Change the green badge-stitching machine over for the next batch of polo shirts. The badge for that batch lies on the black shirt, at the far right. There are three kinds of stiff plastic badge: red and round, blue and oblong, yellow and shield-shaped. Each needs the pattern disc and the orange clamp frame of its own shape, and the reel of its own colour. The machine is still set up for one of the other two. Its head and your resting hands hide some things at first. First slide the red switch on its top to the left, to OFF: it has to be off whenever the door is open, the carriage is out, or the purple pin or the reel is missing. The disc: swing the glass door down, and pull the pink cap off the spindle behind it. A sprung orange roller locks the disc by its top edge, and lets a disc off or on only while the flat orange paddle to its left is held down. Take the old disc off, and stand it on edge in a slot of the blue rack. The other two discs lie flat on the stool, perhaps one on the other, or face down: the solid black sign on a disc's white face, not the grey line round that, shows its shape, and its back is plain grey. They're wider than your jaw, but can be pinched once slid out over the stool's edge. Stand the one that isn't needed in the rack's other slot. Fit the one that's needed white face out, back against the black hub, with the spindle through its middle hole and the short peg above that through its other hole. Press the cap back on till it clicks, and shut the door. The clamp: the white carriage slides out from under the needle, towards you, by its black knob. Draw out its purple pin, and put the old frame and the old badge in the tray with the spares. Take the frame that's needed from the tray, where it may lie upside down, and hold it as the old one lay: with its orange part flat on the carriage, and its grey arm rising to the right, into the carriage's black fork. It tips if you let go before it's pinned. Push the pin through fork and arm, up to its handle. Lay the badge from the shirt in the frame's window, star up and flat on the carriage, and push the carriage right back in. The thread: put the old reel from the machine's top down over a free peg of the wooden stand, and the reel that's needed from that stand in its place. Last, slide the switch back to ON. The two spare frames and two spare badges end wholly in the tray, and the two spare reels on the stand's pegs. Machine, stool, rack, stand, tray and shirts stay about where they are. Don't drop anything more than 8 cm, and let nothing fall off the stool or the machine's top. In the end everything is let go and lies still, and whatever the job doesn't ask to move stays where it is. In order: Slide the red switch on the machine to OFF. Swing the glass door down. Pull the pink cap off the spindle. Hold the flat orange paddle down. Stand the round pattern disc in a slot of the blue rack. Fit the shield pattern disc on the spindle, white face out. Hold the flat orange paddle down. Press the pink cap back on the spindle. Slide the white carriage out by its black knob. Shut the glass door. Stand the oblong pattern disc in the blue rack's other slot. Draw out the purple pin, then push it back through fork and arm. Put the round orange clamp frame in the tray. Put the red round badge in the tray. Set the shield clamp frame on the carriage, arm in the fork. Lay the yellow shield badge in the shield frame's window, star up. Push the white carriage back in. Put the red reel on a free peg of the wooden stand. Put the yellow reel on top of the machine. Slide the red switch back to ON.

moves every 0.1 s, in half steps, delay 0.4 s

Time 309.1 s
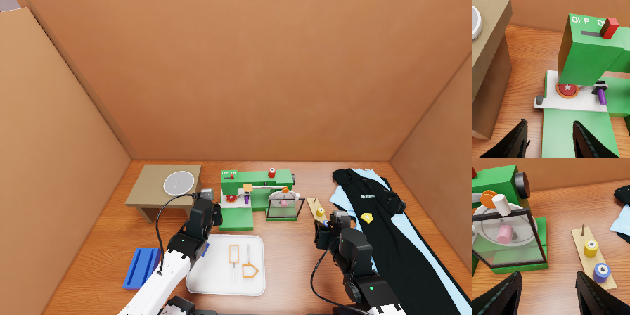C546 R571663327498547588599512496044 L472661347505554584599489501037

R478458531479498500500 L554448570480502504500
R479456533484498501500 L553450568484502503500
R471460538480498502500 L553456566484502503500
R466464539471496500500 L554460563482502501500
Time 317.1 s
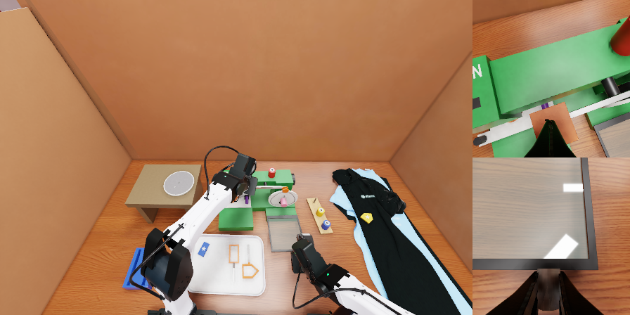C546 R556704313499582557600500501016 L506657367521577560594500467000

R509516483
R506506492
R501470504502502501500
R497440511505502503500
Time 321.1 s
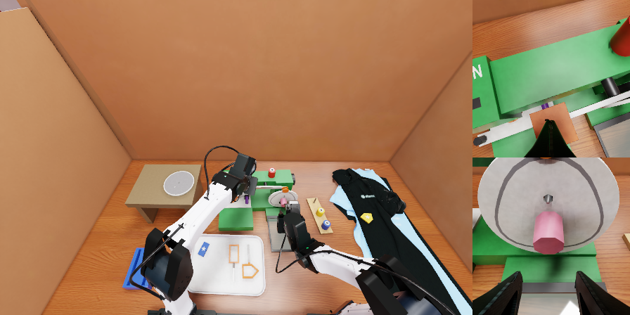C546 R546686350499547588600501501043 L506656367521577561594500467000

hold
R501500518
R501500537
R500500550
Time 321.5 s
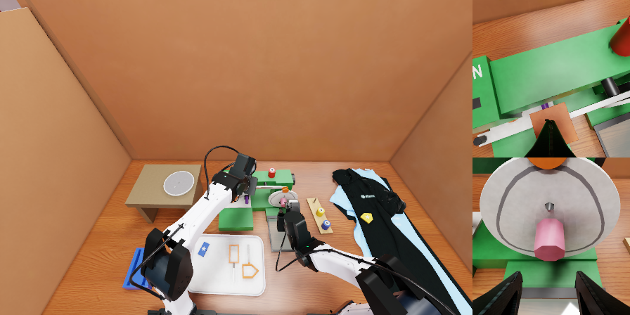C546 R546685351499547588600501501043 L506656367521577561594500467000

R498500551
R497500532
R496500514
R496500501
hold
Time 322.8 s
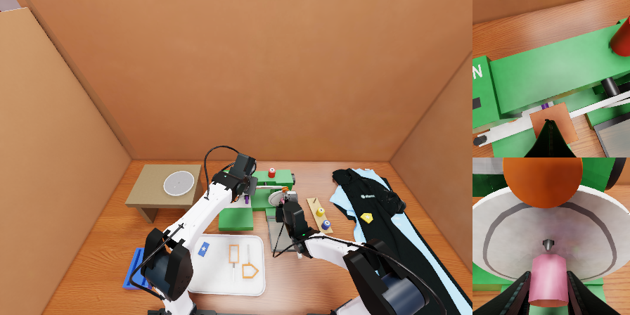C546 R546685361498546589600501501027 L506656367521577561594500467000

R501512468498500499490
R501520439494500495490
R505522424493500496490
R505524419493500496490
R506534427494502500490
R506536436
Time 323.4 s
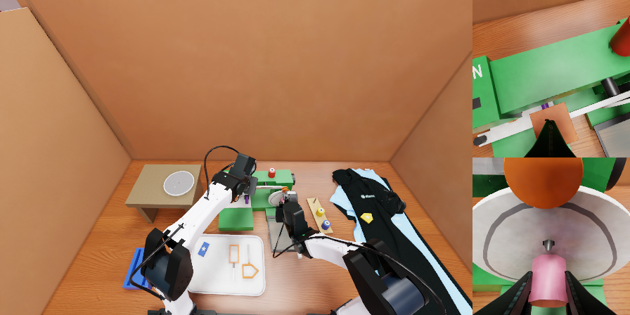C546 R546685360498545589600501501026 L506656367521577561594500467000

R505540446499504502490
R505542455496504501490
R506542463496504501490
R507546467494504500490
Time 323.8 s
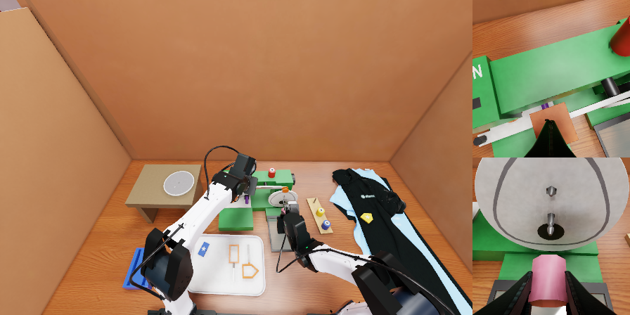C546 R546689349498549587600498503026 L506656367521577561594500467000

R509546466491504498490
R508538471493504498490
R505530480
R504530486498502501490
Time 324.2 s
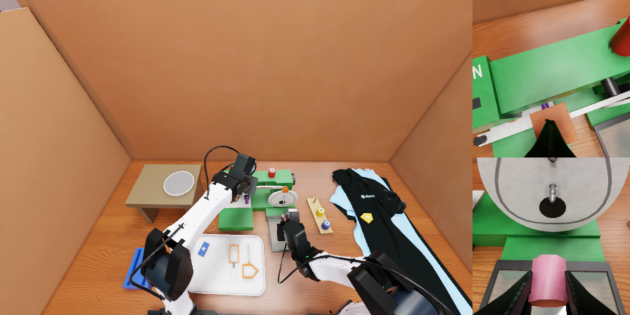C546 R546693345498548588600500503026 L506656367521577561594500467000

R505530488
R505532488498502499490
R505532490
R506528486
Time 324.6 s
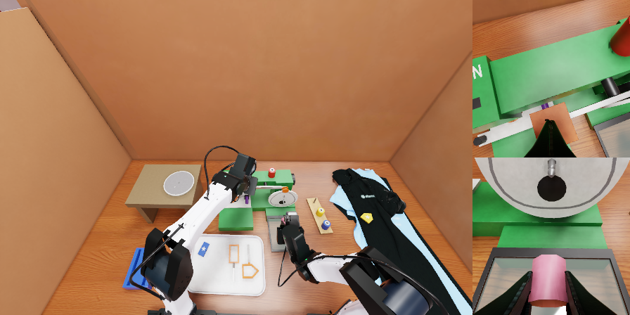C546 R546697343498549587600500502026 L506656367521577561594500467000

R508520483
R508514485
R506512486
R506512486
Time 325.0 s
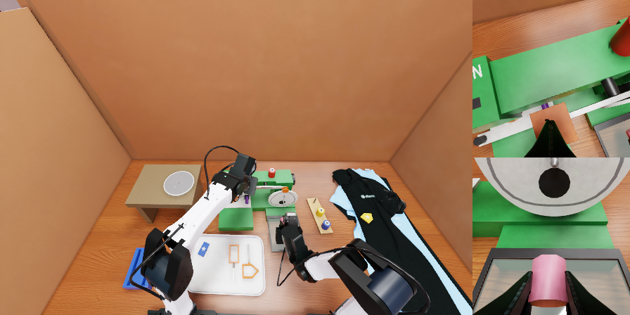C546 R545700344498548588600500502026 L506656367521577561594500467000

R508512485
R506510486
R504506491
R501502496
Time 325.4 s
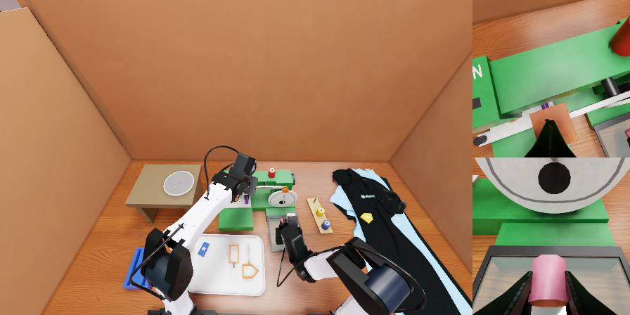C546 R545700344498548588600500502026 L506656367521577561594500467000

R501502496
R499502496
hold
hold
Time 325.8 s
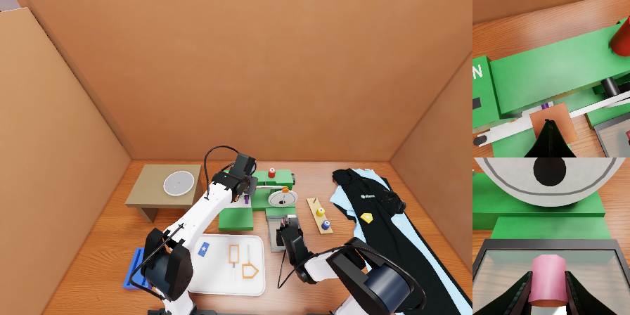C546 R546701343499549587600500501026 L506656367521577561594500467000

hold
hold
R500500500501500502519
R500500500501500502519
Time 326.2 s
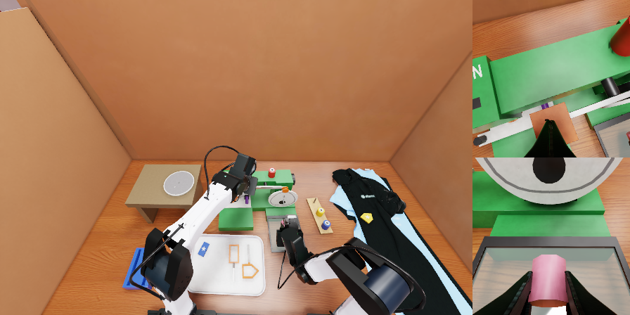C546 R546702343499549587600499501026 L506656367521577561594500467000

R500474485501500502513
R498446473
R500414485501506512494
R500396508504514522494
R504414528496520530492
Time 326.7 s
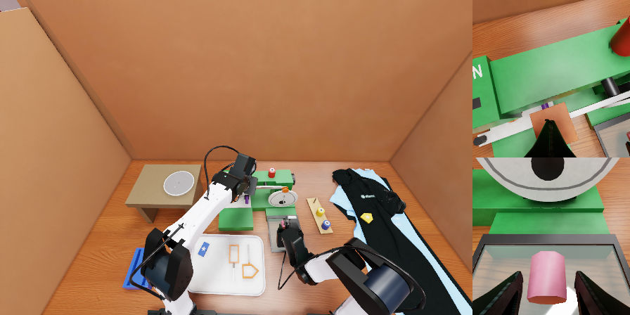C546 R547702342500550586600499501043 L506656367521577561594500467000

R502420543495524539495
R508438541488526543492
R509446539484526546494
R509448537484526546493
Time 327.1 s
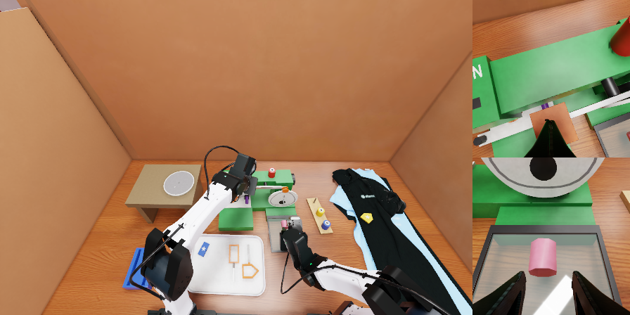C546 R548695336501557582600500499037 L506656367521577561594500467000

R508452535482526547495
R510452533482524545500
R510454533482524545500
R511456530481524543500
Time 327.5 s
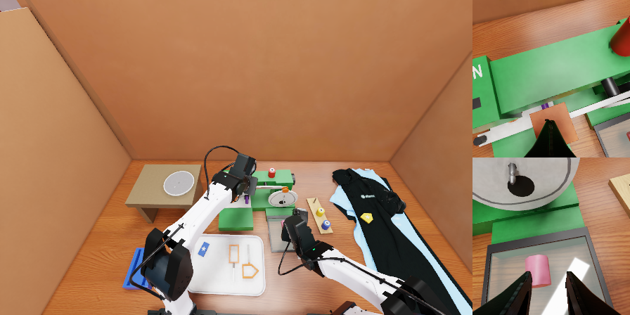C546 R551691339503567574598513484027 L506656367521577561594500467000

R512462528479524544500
R512462528479524544500
R512460528479522544500
R512460528479522542500
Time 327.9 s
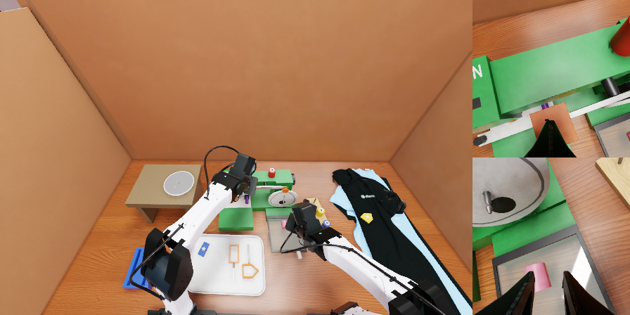C546 R555687341500578563590527467024 L506656367521577561594500467000

R513460530479522542500
R513462530479522542500
R515462529479524542500
R515462529479524542500
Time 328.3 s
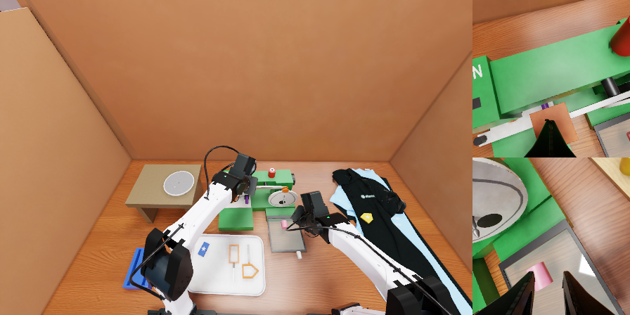C546 R559684342493586550579536450024 L506656367521577561594500467000

R513462531479524542500
R514464533481524541500
R514464533480524539500
R512464534478524540500
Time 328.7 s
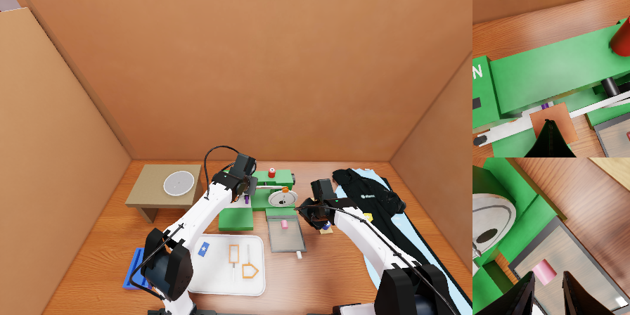C546 R563681343484592537564538433024 L506656367521577561594500467000

R511464536478524540500
R509466539480524539500
R510468541480524539500
R509468543480526539500
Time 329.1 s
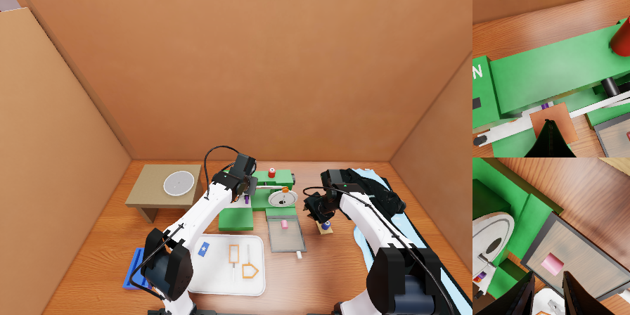C546 R566679345471593524547536419024 L506656367521577561594500467000

R509470545480526539500
R506470548478528540500
R505470553478528540500
R500472558478528540500
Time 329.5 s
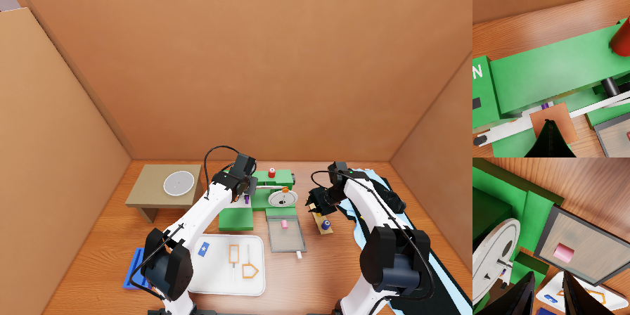C546 R568676349458590514531529409024 L506656367521577561594500467000

R499472561478528540500
R490476557482524537500
R484482553486520531500
R487484539492514523500
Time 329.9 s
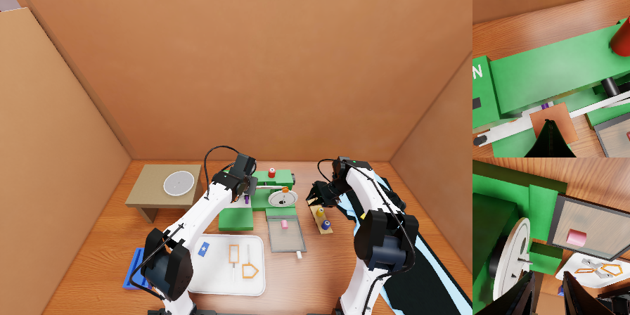C546 R569674354445583506514517402024 L506656367521577561594500467000

R486490529496508516500
R484496523497504511500
R485502519498504509500
R482504518498502507500
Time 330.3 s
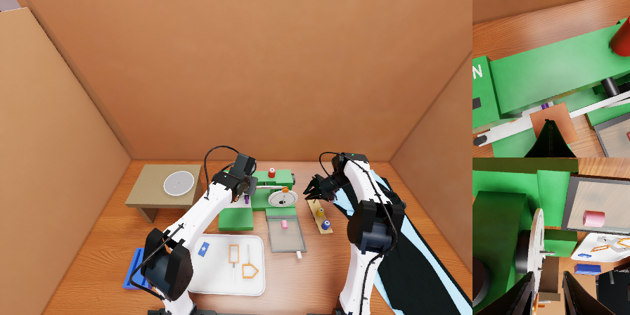C546 R567673361434575502503505400024 L506656367521577561594500467000

R482504516498500507500
R482508516496500507500
R484508517498500507500
R486502517500500506500
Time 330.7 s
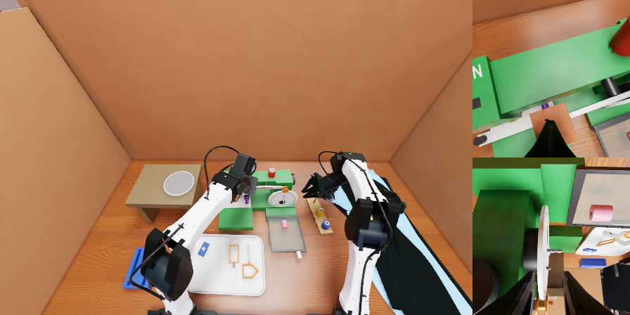C546 R565673363431573502500502400024 L506656367521577561594500467000

R490496515502500506500
R494494514504500507500
R495492512502502508500
R495492512502502506500
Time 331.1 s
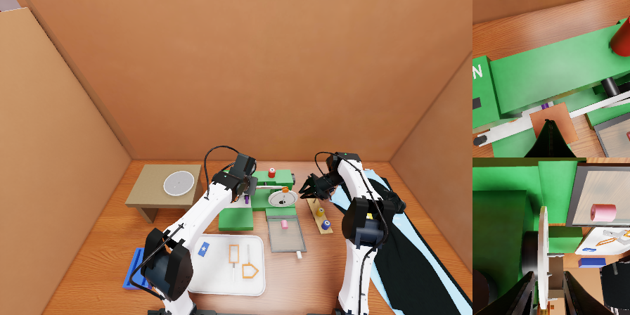C546 R563676363431572499501499400024 L506656367521577561594500467000

R497494511502502506500
R497494511502500506500
R496496507
R497496505
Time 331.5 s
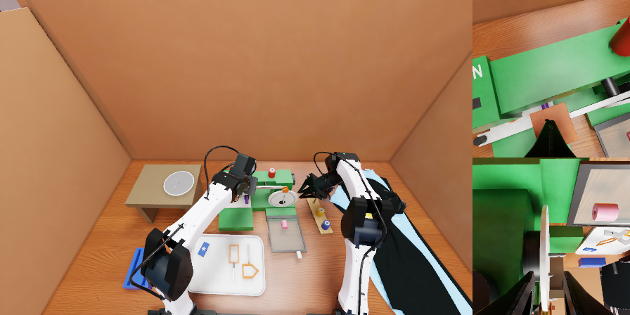C546 R563676364431572499501499400024 L506656367521577561594500467000

R499496502
hold
hold
hold
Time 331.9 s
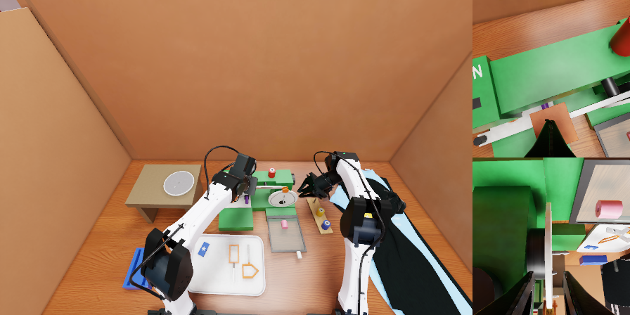C546 R562676365429571499500499400024 L506656367521577561594500467000

hold
R493508498 L501516502
R484514494502500499500 L501528502
R478516490 L500540500
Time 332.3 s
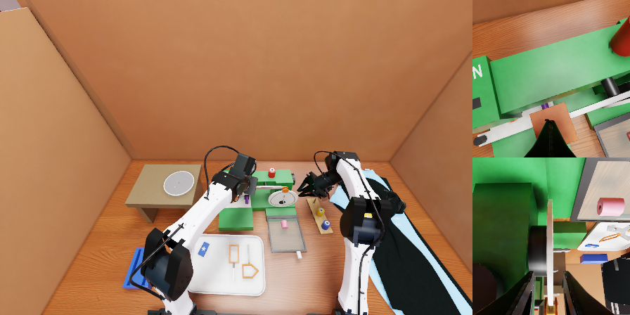C546 R562675365429570500500500400024 L506656367521577561594500467000

R481508485 L496544493
R485494490 L496540493
R488492495 L496536495
R486494494 L496536495
R484496494 L496536495
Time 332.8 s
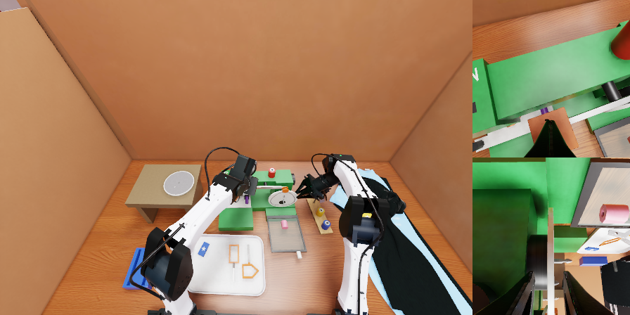C546 R560679365429570498501499400024 L507658368522575562594500467000

R484496494 L496536495
R486494494 L496538495
R490492493 L495538491
R491490492 L495536489493500504500
